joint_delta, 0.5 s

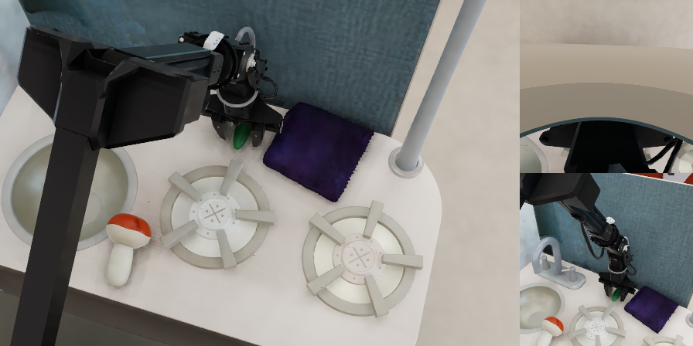R joints -7 49 -2 0 38 -6, 395 -51 17, 5 -1 -100, -3 -100 1, 35. Camera 12 -168 721, 42 10 -90, 24 -97 0

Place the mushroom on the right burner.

R501492502502514498501
